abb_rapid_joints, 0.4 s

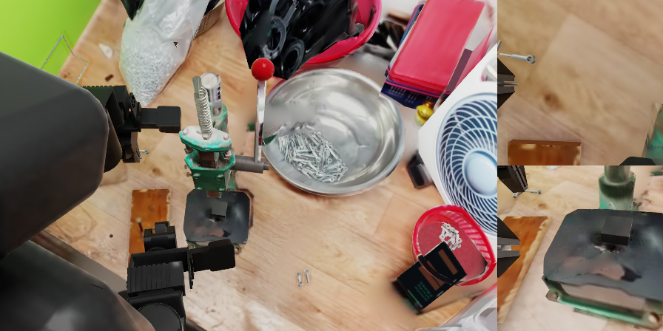R joints 18 -12 53 -102 -89 -18 -37, 233 76 55, 50 42 -76, -64 -41 -65, 5. L joints -6 24 -36 -96 -59 63 -79, 347 230 40, 0 -1 -100, -87 -49 0, 5. Camera 58 -206 947, 38 20 -90, 46 -89 0
T_ROB_R: MoveAbsJ [18.1,-12.4,53.3,-101.9,-88.8,-18.3,-37.0], vmax, fine, tool0;
T_ROB_R: g_MoveTo 5.4;
T_ROB_L: MoveAbsJ [-6.3,23.5,-35.6,-95.6,-59.3,63.3,-79.4], vmax, fine, tool0;
T_ROB_L: g_MoveTo 5.3;

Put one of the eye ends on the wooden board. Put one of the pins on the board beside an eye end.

T_ROB_R: MoveAbsJ [17.4,-11.9,53.9,-100.2,-89.3,-18.4,-35.3], vmax, fine, tool0;
T_ROB_R: g_MoveTo 0.0;
T_ROB_L: g_MoveTo 0.0;
